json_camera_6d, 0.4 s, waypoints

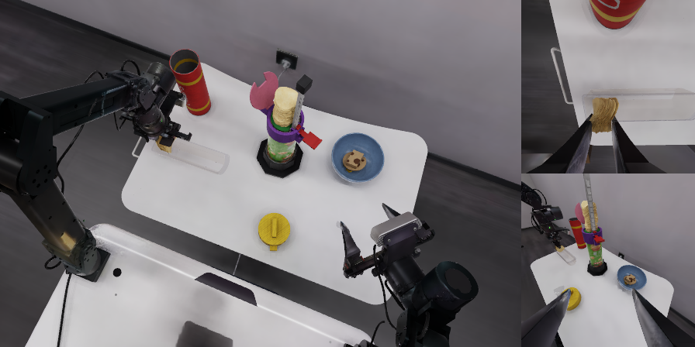R 196 85 676, -37 -72 59, 92 -37 12, 87. L -242 -85 908, 0 29 96, 94 33 -10, 26. Camera 912, 0 -30 -95
{"right": {"position": [0.196, 0.085, 0.676], "rotation": [-0.135, -0.584, -0.800, 0.920, -0.374, 0.117], "gripper": 0.087}, "left": {"position": [-0.242, -0.085, 0.908], "rotation": [0.347, -0.897, 0.275, 0.938, 0.331, -0.105], "gripper": 0.026}}

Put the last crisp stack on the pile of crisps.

{"right": {"position": [0.196, 0.085, 0.676], "rotation": [-0.135, -0.584, -0.800, 0.921, -0.373, 0.117], "gripper": 0.088}, "left": {"position": [-0.203, -0.092, 0.787], "rotation": [-0.005, -0.973, 0.231, 0.972, -0.059, -0.228], "gripper": 0.025}}
